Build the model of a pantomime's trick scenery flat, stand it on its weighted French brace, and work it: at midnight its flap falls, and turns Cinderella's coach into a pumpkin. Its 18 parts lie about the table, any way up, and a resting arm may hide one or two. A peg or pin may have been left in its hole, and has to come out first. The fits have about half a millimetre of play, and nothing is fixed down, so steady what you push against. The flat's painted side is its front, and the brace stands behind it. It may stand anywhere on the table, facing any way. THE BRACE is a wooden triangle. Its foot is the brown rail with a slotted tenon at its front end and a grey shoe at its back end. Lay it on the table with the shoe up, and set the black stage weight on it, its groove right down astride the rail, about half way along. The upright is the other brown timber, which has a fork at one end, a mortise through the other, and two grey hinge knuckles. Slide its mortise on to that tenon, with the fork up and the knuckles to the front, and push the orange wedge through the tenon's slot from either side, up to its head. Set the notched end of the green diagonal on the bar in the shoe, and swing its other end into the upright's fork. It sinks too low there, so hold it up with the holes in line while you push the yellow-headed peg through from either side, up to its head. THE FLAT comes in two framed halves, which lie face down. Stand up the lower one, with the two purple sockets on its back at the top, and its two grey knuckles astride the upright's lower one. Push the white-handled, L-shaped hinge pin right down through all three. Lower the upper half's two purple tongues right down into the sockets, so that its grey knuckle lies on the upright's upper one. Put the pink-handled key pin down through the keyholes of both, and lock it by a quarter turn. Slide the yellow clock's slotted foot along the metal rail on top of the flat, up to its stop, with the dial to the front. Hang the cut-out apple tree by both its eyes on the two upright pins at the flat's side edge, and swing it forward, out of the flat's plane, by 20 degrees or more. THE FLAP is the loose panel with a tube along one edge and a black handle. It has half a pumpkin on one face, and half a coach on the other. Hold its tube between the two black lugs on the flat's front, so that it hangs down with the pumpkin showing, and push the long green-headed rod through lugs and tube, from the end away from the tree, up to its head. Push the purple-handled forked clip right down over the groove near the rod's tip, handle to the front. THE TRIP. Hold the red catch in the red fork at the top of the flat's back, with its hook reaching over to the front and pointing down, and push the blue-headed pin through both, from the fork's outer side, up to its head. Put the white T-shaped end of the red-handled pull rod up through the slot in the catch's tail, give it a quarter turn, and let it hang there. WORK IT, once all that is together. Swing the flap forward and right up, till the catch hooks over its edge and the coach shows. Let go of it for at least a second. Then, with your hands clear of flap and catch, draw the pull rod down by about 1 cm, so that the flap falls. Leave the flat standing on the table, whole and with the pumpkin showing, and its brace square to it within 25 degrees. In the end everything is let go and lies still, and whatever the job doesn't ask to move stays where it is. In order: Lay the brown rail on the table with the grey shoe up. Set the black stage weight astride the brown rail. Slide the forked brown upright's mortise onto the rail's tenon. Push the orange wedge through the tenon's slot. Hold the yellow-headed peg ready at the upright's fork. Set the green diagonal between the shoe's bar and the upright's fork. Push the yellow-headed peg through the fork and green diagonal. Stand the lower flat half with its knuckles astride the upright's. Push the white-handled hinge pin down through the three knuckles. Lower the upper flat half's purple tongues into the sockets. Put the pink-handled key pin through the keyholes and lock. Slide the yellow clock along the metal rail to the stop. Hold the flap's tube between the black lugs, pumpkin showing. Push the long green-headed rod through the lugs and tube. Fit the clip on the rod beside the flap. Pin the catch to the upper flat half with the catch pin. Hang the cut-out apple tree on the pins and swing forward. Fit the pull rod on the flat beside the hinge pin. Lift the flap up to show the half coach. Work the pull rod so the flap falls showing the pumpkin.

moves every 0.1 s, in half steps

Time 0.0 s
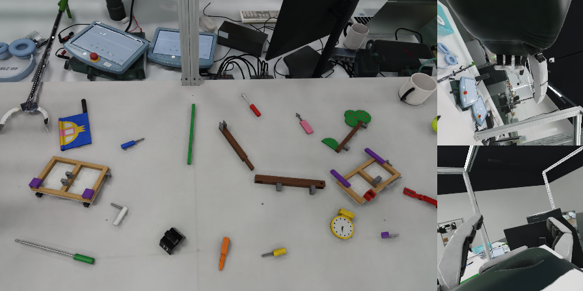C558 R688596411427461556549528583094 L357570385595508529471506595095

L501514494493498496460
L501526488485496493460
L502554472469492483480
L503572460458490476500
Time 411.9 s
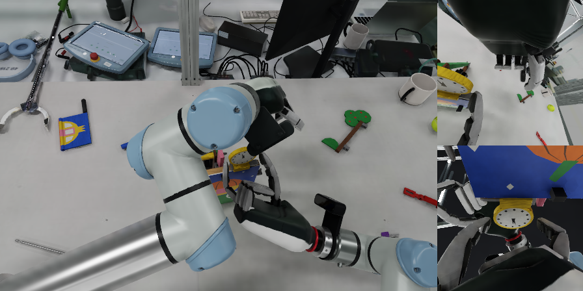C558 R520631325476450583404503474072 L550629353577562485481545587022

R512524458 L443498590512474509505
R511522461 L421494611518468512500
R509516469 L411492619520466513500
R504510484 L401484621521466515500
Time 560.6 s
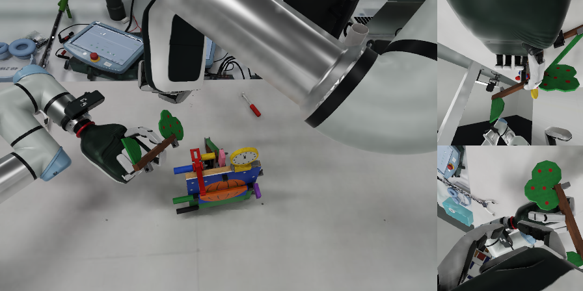C558 R470609358445581521525540412023 L472634334582447478531574440013

R483522537484586498500 L485622503549516556491
R486518542482586498500 L485618538555508554491
R490516545478586499500 L490594588559494546491
R493512548476586499500 L495574612561488538491
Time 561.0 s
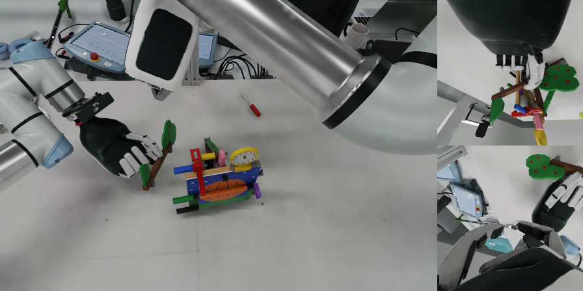C558 R468613365463585537475529408023 L469655342592487464501595469013

R497512551473584500500 L502536636557480527491
R500510553473584502500 L504518643555478521491
R502510556470580504500 L507492633547478511491
R500504553468578507500 L510480617541480507491
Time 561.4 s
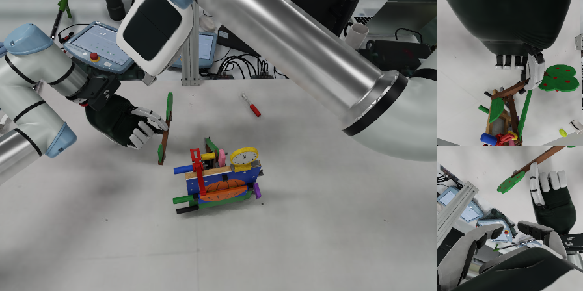C558 R468614375481591536431514429023 L469658366597509476491600501013

R504514556470572507500 L509472588530484503491
R504516554473564508500 L509472570524488501491
R506528553475558509500 L506478545515492499491
R506536553473558508500 L505484532511494498491
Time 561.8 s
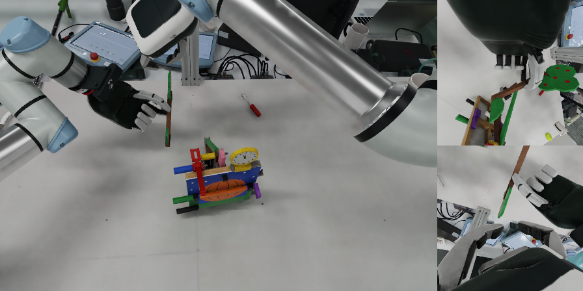C558 R469618385489596525407500462023 L470654378598513485490598514013

R506544546477550509500 L503492515
R504550538482542508500 L503494507
R505542524488528508500 L503498503
R502530517491520504500 L504496501
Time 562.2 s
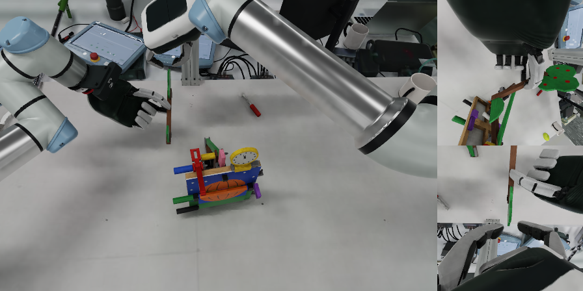C558 R471625392490598517401492486023 L470654379598512486490598516013

R501514504495508503500 L504496501
R498508502 L504496501
R495502497
R497502497
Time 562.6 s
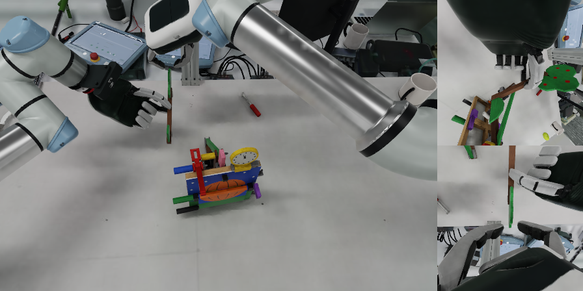C558 R471627393490598516401491489023 L471653379598512486490598516013

R495500497
R495500497
R497502497
hold
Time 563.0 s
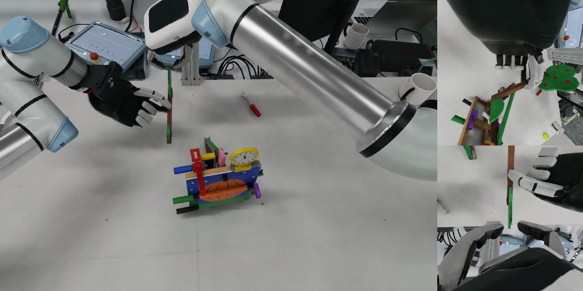C558 R471627393490598516401491489023 L471653380598512486490598516013

hold
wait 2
R498512502500504498500
R497526503499506494500
R497538505499506494500
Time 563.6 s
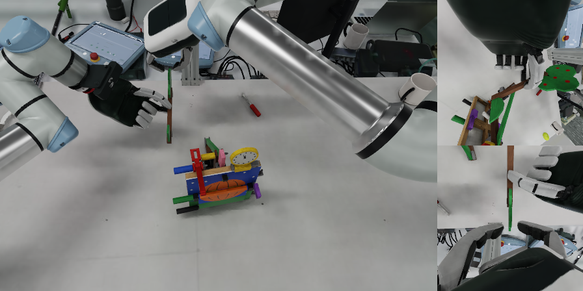C558 R470630393492598516401493491023 L471653380598512486490598516013

R497540505499506494500
R497538505
R497536505
R499526504
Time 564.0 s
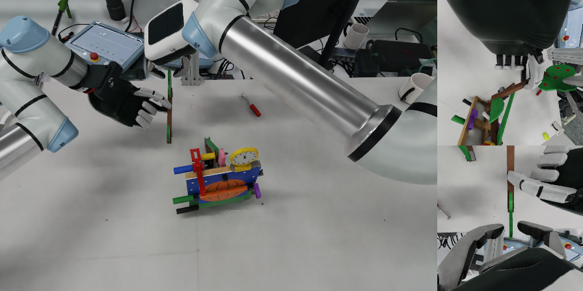C558 R470637394494599516400495494023 L471653380598512486490598516013

R499518504
R500506502
R500506502
hold
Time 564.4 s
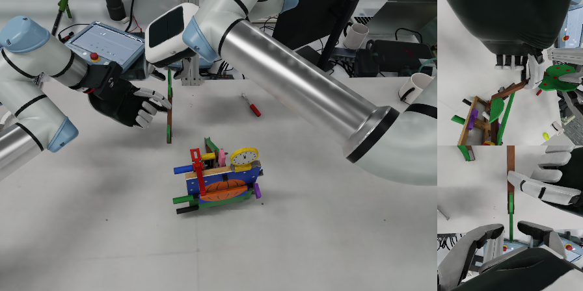C558 R470638394494599516400495494023 L471653380598512486490598516013

hold
hold
R498500500500500500491
R498504502500500500491
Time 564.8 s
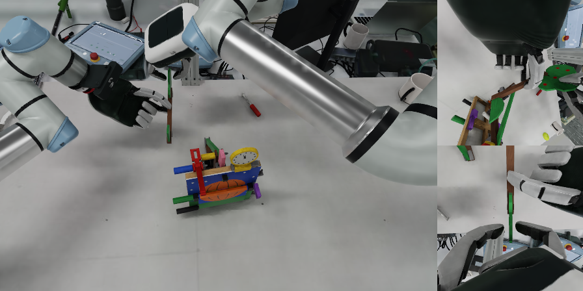C558 R470639394494599516400495494017 L471653380598512486490598516013

R498506502500500500491
R498506502500500500494
R498504500500500500495
hold
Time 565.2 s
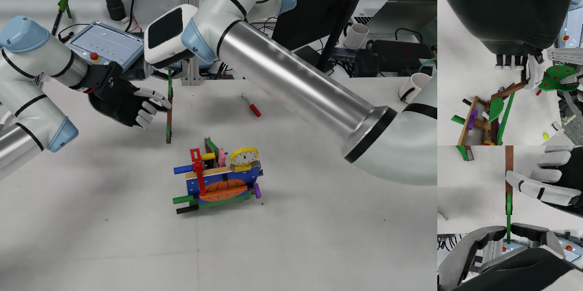C558 R469639394494599516400495494005 L471653380598512486490598516013

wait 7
L500500500500500500514
L500500500500500500507
hold
hold
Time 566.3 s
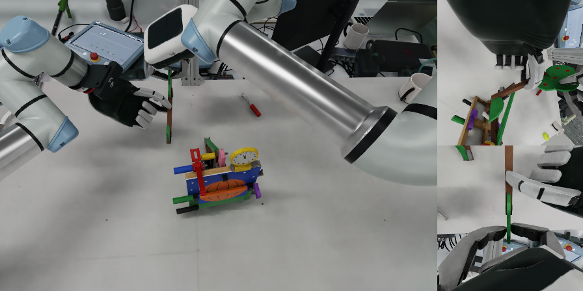C558 R469640394494599516400495494004 L471653380598512486490598516014

hold
hold
L496498499500500500515
L492496500500500500515
L492496500500500500509
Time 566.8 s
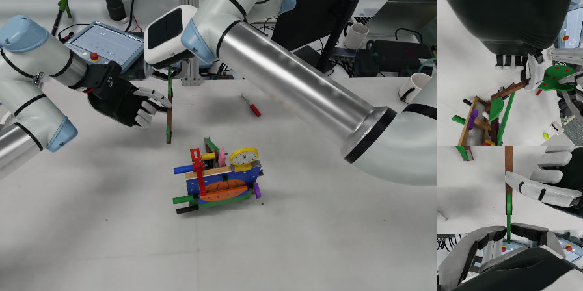C558 R469640394494599516400495494004 L470653380598512486490598516022

L494498501
L498500500
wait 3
L485500501
L472498504
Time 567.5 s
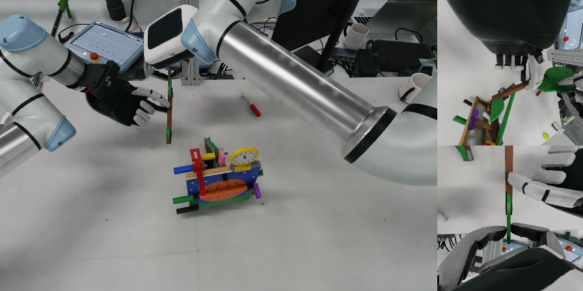C558 R469640394494599516400495494004 L468653380598512486490598516022

L455494506
L451492507
L454494506
L464496504
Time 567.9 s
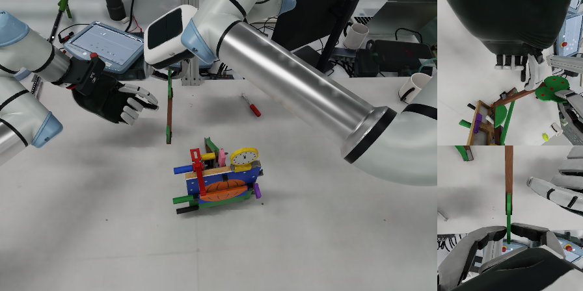C558 R469640394494599516400495494004 L461651381598512486490598516022

L481500502
L493500503
hold
hold
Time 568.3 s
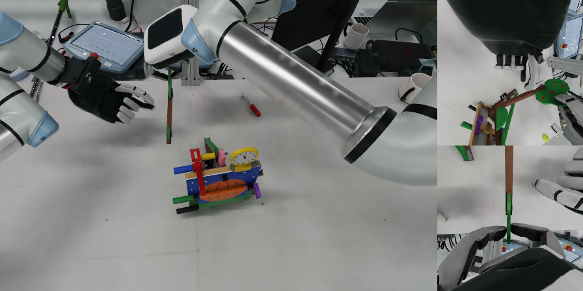C558 R469640394494599516400495494004 L458652381598512486490598516022

hold
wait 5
R499502514505496505500
R500504527510492510500
R503506548520484521500
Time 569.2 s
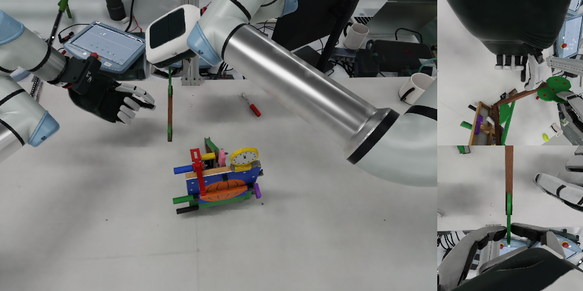C558 R469640397490597520401491490004 L459651381598512486490598516022

R507504561526478529500
R514496563535472537500
R524490557536468539500
R540480534538466541500
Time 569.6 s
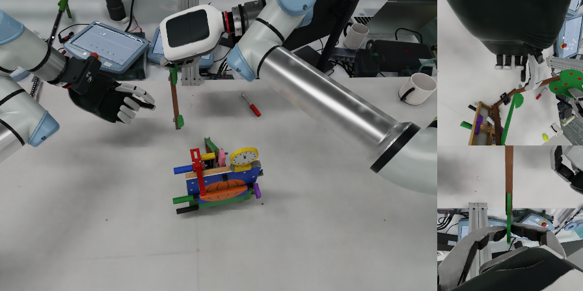C558 R473640408463586535409474468004 L459651381598512486490598516022

R547472517538466539500
R567466486538466539500
R577462470541464538500
R595462444539462538500
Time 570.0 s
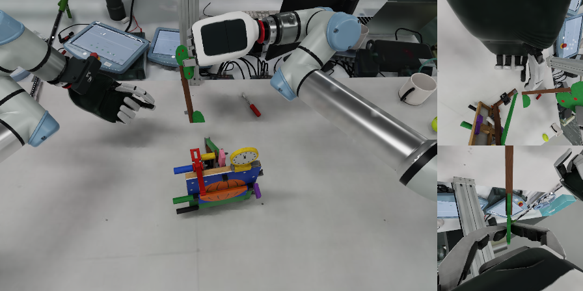C558 R485633405435563543427465441004 L459651381598512486490598516022

R600460430539462536500
R609466416536466533500 L513504507500498502500
R611470410533468528500 L524510514499498506500
R610476402529470525500 L555524531499492512500
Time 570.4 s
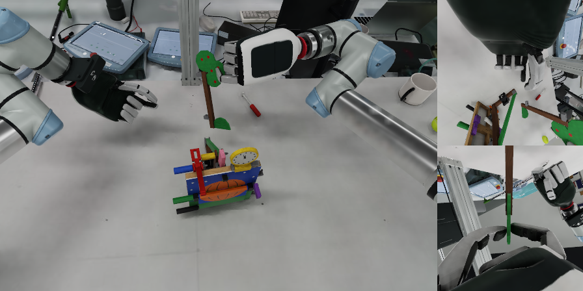C558 R505627390416539538450468420004 L461652383598514487488598516022

R609478400530470523500 L577534540498490516500
R609488400528474523500 L612542550499486522500
R609490398526474520500 L628546550498484526500
R608502393524476520500 L643546539499484533500
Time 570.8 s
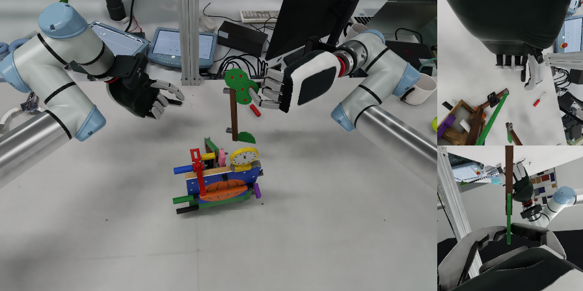C558 R525625371406521527468478408004 L481659392596528496472595513023

R607506391525474518500 L646544527498484534500
R603524388523476516500 L649534503499486539500
R597532389523476516500 L651526487501486541500
R582550393520480513500 L643516459502490546500
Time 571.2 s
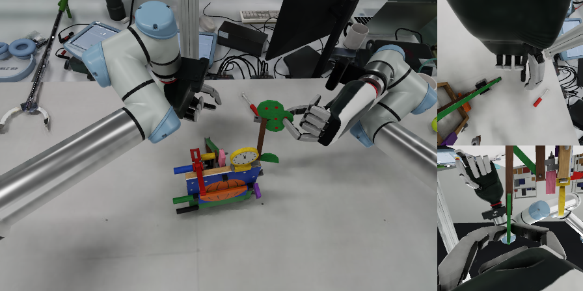C558 R544630351401507515485490402004 L507665393586551504448585509023

R566558398518482512500 L637510441502492546500
R548566408512486509500 L618508422503496542500
R537566418512488509500 L605512417502498535500
R512556437509492506500 L585518417504500530500
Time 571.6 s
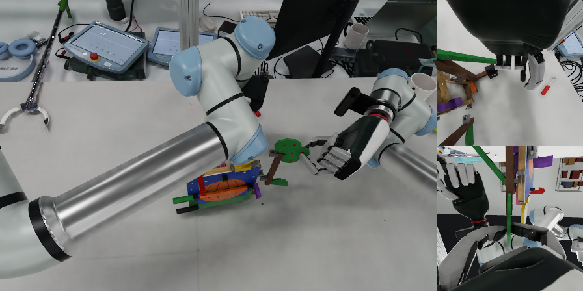C558 R553641335400501507493498400004 L528667380570571508428569509023

R497546452507494504500 L576522419503500523500
R475524476 L562522428502502519500
R465512490 L552522436501502515500
R469500499 L535514455502502511500
